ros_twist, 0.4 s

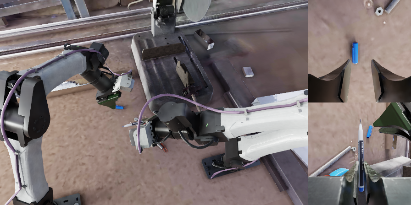R 180 -43 114, 50 70 -52, 71 1 70, 9. L 326 45 58, -23 -48 -85, -94 35 6, 36. Camera -125 5 717, 52 -14 -84, -26 -97 0

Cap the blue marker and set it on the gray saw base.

right_twist: {linear: {x: 0.000, y: 0.000, z: 0.000}, angular: {x: 0.00, y: 0.00, z: 0.00}}
right_gripper: {position: 0.000}
left_twist: {linear: {x: -0.001, y: 0.001, z: -0.001}, angular: {x: 0.00, y: 0.00, z: 0.01}}
left_gripper: {position: 0.036}
